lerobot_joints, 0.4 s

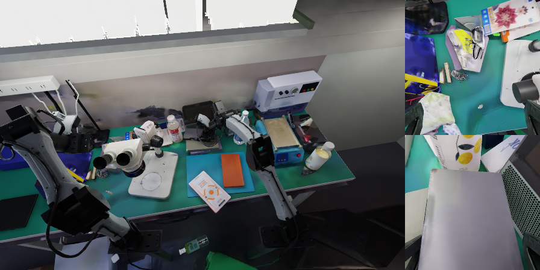R joints 24 156 144 -47 -37 -45, 524 34 58, 12 71 -69, 98 -18 -1, 96. L joints 41 89 110 -87 18 37, 273 482 315, 49 2 -87, 1 -100 -2, 98. Camera -129 21 862, 62 0 -78, -3 -100 -2
{"right_j1.pos": 24.1, "right_j2.pos": 156.0, "right_j3.pos": 143.8, "right_j4.pos": -47.4, "right_j5.pos": -36.9, "right_j6.pos": -44.7, "right_grip.pos": 98, "left_j1.pos": 41.2, "left_j2.pos": 89.4, "left_j3.pos": 110.3, "left_j4.pos": -87.3, "left_j5.pos": 17.8, "left_j6.pos": 37.1, "left_grip.pos": 100}

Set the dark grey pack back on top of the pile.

{"right_j1.pos": 23.1, "right_j2.pos": 157.8, "right_j3.pos": 145.2, "right_j4.pos": -47.6, "right_j5.pos": -41.7, "right_j6.pos": -43.0, "right_grip.pos": 98, "left_j1.pos": 41.2, "left_j2.pos": 89.4, "left_j3.pos": 110.3, "left_j4.pos": -87.3, "left_j5.pos": 17.8, "left_j6.pos": 37.1, "left_grip.pos": 100}
